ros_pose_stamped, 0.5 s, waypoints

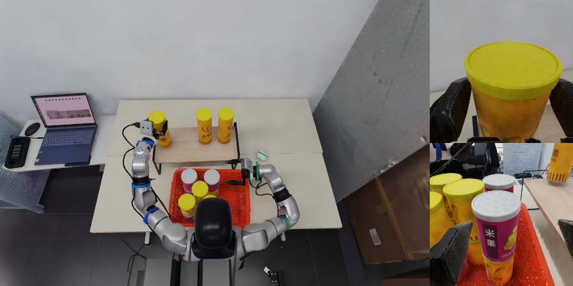R 278 -59 226, 6 99 -16, 100 -6 0, 79. L 474 230 341, 96 -26 -7, -26 -97 -2, 67. Camera -129 11 1174, 50 -2 -86, -3 -100 1
right_pose: {position: {x: 0.2782, y: -0.0589, z: 0.2259}, orientation: {x: -0.554, y: -0.522, z: -0.472, w: 0.444}}
right_gripper: {position: 0.0794}
left_pose: {position: {x: 0.4741, y: 0.2304, z: 0.3409}, orientation: {x: 0.725, y: -0.102, z: 0.676, w: 0.084}}
left_gripper: {position: 0.0673}

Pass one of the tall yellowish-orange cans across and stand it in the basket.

right_pose: {position: {x: 0.3213, y: -0.0390, z: 0.2886}, orientation: {x: -0.572, y: -0.497, z: -0.492, w: 0.429}}
right_gripper: {position: 0.0801}
left_pose: {position: {x: 0.3772, y: 0.1165, z: 0.3487}, orientation: {x: 0.677, y: -0.272, z: 0.636, w: 0.254}}
left_gripper: {position: 0.0538}
